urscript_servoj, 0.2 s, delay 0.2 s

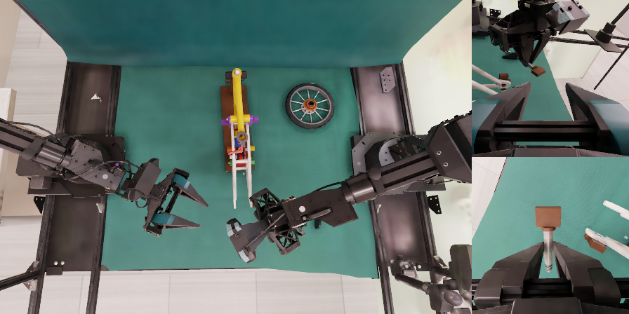R joints 20 12 8 6 60 -10, -180 -67 129, -14 12 -98, 87 48 -7, 9. L joints -23 -16 59 0 -34 -17, -155 99 218, -38 -91 -17, -90 33 28, 43. Camera -150 25 793, 22 -2 -97, 0 -100 2
servoj([0.3576, 0.2165, 0.1417, 0.1122, 1.0447, -0.1712]) # right
rq_move(218) # right
servoj([-0.4030, -0.2741, 1.0293, 0.0064, -0.5858, -0.2896]) # left
rq_move(74) # left

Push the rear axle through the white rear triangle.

servoj([0.3345, 0.2521, -0.0110, 0.1143, 1.0946, 0.1272]) # right
rq_move(255) # right
servoj([-0.4039, -0.2721, 1.0165, 0.0136, -0.5787, -0.2877]) # left
rq_move(73) # left
